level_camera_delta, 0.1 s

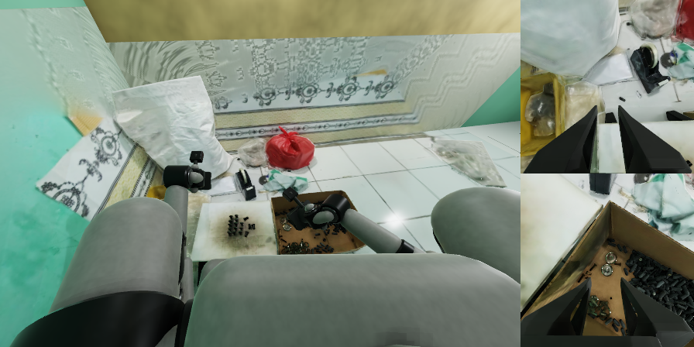R 132 602 336, -31 87 39, 76 -2 65, 43. L -230 516 447, -2 79 61, 100 1 3, 30. Base. Camera 732, 0 72 69, 100 0 0

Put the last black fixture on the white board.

R508549498500503500502 L500500500500500500499 B500500500
